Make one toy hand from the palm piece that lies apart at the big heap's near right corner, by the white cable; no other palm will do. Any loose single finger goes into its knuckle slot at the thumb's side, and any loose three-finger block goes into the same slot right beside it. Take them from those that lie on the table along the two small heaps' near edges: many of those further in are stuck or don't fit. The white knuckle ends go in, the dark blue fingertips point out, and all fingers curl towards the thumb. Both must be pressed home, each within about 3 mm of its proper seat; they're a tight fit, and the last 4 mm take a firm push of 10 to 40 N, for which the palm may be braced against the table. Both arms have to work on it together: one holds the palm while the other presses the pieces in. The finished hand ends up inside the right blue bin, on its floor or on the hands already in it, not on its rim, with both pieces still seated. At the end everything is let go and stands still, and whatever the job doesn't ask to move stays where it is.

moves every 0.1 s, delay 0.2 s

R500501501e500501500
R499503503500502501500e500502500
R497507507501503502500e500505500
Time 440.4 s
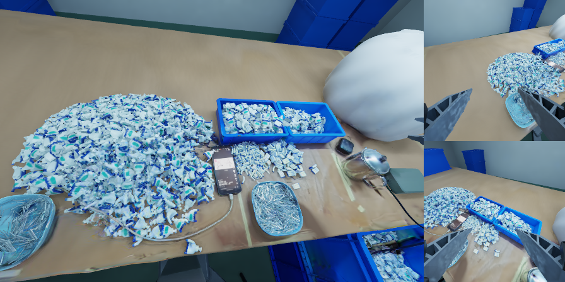C560 R613545293449559562578503562082e613496185 L370546255529560574594498465082e404483156

R494511510501504503500e501507501
R492514513501506503500e501509501
R489518515501507504500e501512501
R487520516501508505500e501514502
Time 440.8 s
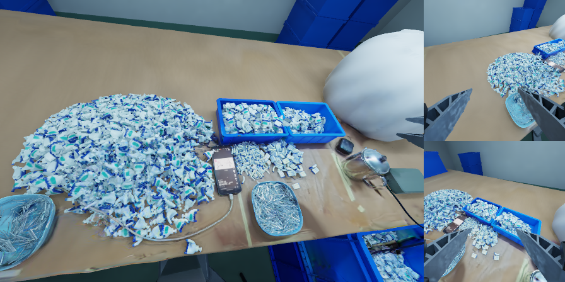C560 R612550298452556567583505555082e614499185 L370546255529560574594498465082e404483156

R485523518500509506500e501515503
R481525518500509506500e501517504
R478527518499509506500e501518505
R475529517498510506500e501519506
